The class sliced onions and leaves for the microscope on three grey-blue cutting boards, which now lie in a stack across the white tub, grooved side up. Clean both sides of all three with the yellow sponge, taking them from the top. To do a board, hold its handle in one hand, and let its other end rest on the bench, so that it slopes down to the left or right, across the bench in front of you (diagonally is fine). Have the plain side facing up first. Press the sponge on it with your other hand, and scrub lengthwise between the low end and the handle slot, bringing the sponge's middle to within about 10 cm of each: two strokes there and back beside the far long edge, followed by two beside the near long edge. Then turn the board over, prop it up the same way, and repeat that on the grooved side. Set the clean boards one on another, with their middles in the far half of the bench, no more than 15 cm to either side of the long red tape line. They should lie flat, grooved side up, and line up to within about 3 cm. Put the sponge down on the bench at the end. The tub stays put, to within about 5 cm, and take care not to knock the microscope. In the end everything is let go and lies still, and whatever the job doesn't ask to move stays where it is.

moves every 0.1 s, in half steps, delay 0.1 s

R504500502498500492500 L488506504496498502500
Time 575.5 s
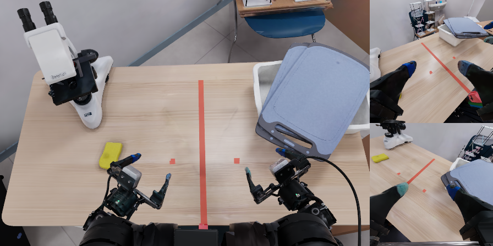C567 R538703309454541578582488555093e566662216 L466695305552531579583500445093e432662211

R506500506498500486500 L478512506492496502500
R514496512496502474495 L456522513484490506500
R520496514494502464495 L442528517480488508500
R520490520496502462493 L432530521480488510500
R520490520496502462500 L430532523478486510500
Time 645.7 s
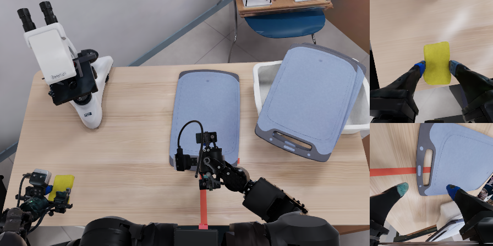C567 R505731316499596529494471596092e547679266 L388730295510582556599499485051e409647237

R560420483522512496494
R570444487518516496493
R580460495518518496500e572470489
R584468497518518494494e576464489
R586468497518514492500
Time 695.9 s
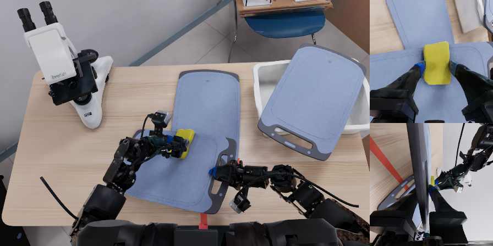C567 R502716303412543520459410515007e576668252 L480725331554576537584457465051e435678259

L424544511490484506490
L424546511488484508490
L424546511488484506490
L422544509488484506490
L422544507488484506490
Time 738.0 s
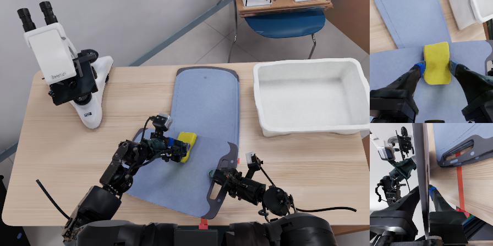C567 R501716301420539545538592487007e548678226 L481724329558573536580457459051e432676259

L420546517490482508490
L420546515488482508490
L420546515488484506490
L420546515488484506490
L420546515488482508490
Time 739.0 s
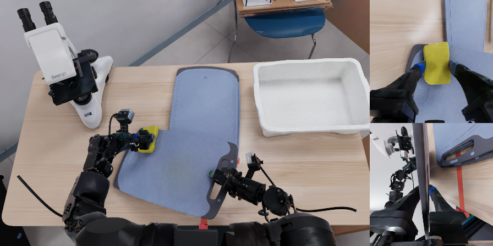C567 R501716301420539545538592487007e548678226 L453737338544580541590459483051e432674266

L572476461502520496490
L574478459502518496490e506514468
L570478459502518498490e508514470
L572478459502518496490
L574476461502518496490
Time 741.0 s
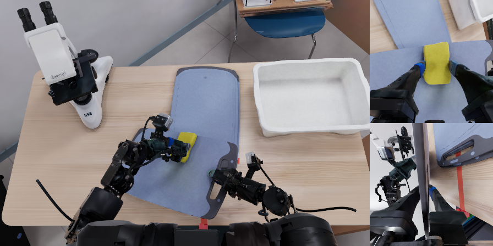C567 R501716301420539545538592487007e548678226 L481724329558573536580457459051e433677258

L420546515488482508490
L420546515488484508490
L420546515488484506490
L420546513488484506490
L418546513488482508490
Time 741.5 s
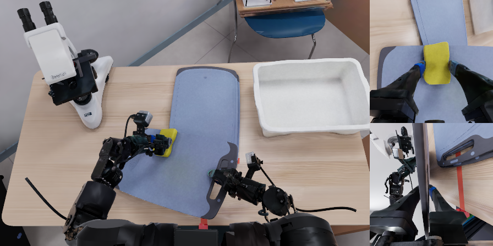C567 R501716301420539545538592487007e548678226 L465732335552576539585456472051e432676261

L424544511488484508490
L434542507488486506490
L450536503490490506490
L456496489492494504490
L456458477494498502490
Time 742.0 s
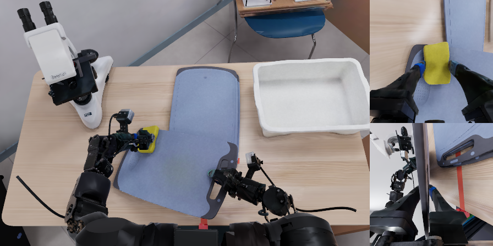C567 R501716301420539545538592487007e548678226 L451738339545580540589458484051e433674267

L468464480
L484484494
L502500496
L500504494
L500502496
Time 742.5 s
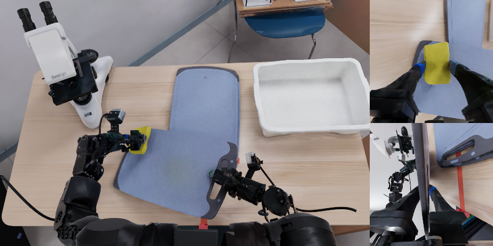C567 R501716301420539545537592487007e548678226 L446733337544581539590459485051e428672263

L500502496
hold
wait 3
L490494472
L481490444
L471492430
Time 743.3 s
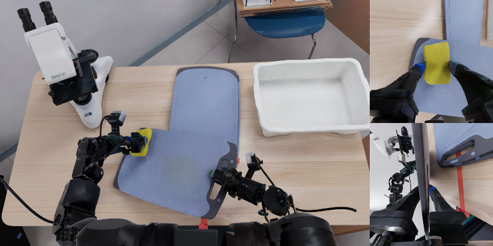C567 R501715301420539545537592487007e548678226 L445732331545581538589458485051e426671259

L473498430
L477502432
L477508436
L477514436
L477520436
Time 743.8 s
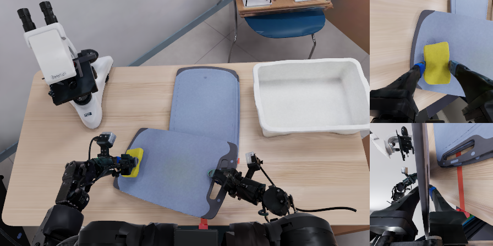C567 R501715301420539545537592487007e548678226 L440734315544581539589458485051e420668245

L475524434
L494532458
L508538482
L536512490504506500490
L558486479504512498490
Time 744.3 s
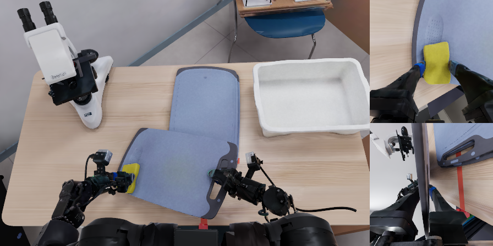C567 R501715301420539545538592487007e548678226 L438739307542581540590460485051e419666238

L576474469504518496490
L578474461502520496490
L578474459502520496490
L576474459502520496490e506498474
L576474459502520496490e510500474
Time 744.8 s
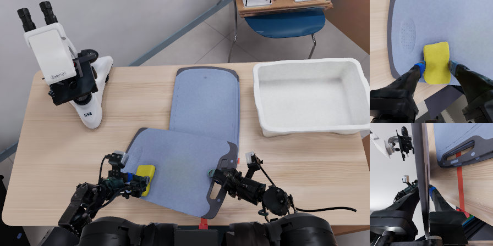C567 R501715301420539545538592487007e548678226 L452732303548579539588460473051e419664234

L578474461502518494490
L578474461502518494490
L576474461502518494490
L578474459502518494490
L576474459502518496490
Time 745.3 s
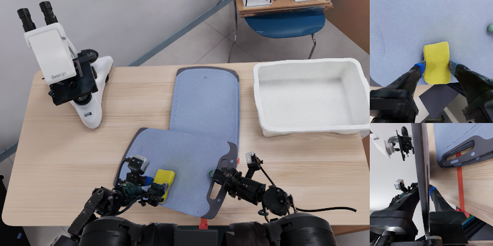C567 R501715301420539545538592487007e548678226 L468724298554576537583461459051e420664230

L578472459502518494490
L578472459502518494490
L576472459500518494490
L524496480496506496490
L474520500492496498490
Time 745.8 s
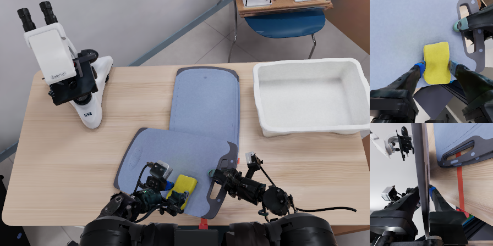C567 R501716301420539545538592487007e548678226 L484717292560573534576461449051e422666229

L438536517492488504490
L422544523492484508490
L420546521490484510490
L420546519490484510490
L420546521492484510490
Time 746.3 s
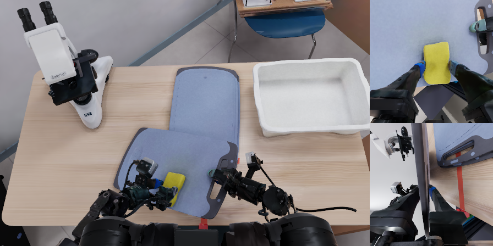C567 R501716301420539545538592487007e548678226 L473723296559573535579456458051e421665230

L418546523490484510490
L418546521490484510490
L418546519490484510490
L418546517488484508490
L418546517488484510490
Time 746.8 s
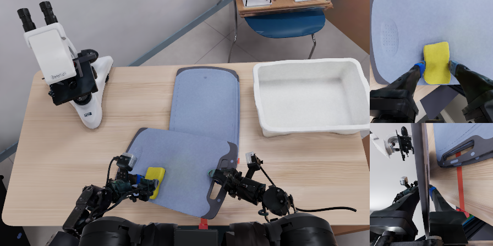C567 R501716301420539545538592487007e548678226 L455731303553575539585455471051e420666234

L418546517488484510490
L420546515488484508490
L424544515488484508490
L480520494494496506490
L534494474498510502490
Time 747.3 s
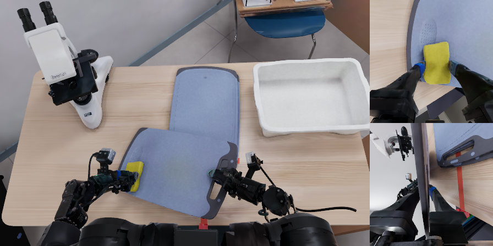C567 R501716301420539545538592487007e548678226 L440738308545580541589458484051e420667238

L564480463502518498490
L574476461502520496490
L576476461502518496490
L576474461502518496490
L576474459502520496490
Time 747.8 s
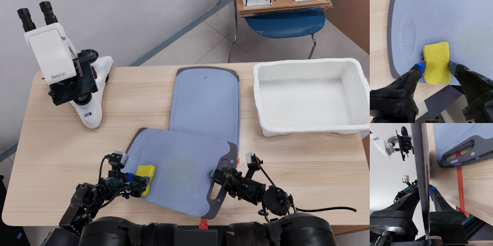C567 R501716301420539545538592487007e548678226 L452732303548578540588460473051e420665234

L578474459502520496490
L576474459502520496490
L578474459502518496490
L576474459502518496490
L576474459502518494490
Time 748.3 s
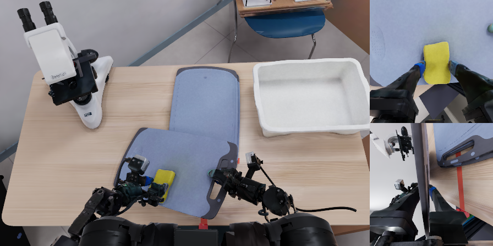C567 R501716301420539545538592487007e548678226 L468724298553576537583461460051e420664230

L576474459502518494490
L578472459502518494490
L578472459500520494490
L526496480496508496490
L472520502492494498490e500498494
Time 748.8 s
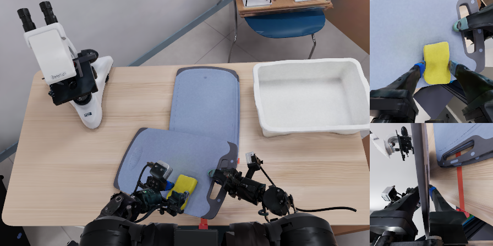C567 R501716301420539545538592487007e548678226 L484718292560573533576461448051e422666229

L438536517492486502490e496494496
L424542521492484508490
L420546519490484510490
L420546519490484510490
L420546523490484510490
